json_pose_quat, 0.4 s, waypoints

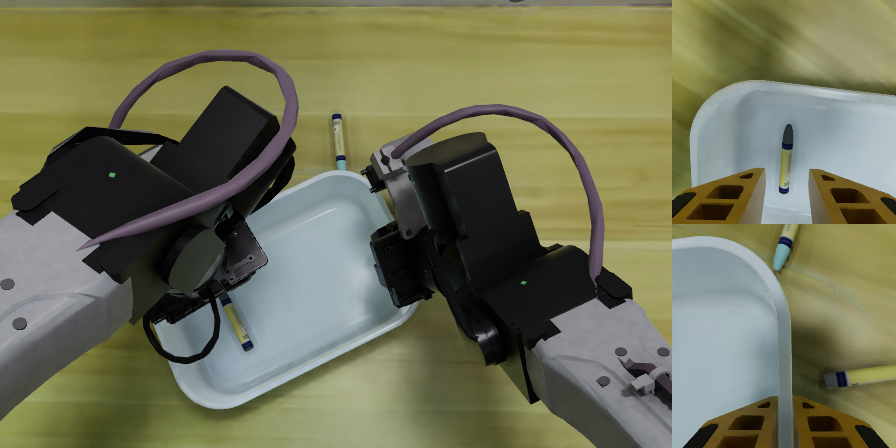R 283 -60 53, 37 34 -86, 47 -87 -14, 5. L 237 115 95, 10 12 -99, 56 -82 -4, 21. Camera 134 -21 647, 26 3 -96, 4 -100 -2
{"right": {"position": [0.283, -0.060, 0.053], "rotation": [0.128, -0.940, -0.219, -0.228], "gripper": 0.005}, "left": {"position": [0.237, 0.115, 0.095], "rotation": [0.044, -0.953, -0.293, -0.067], "gripper": 0.021}}

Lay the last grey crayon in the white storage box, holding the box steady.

{"right": {"position": [0.283, -0.061, 0.053], "rotation": [0.128, -0.940, -0.218, -0.227], "gripper": 0.000}, "left": {"position": [0.285, 0.167, 0.130], "rotation": [0.031, -0.927, -0.364, -0.082], "gripper": 0.048}}
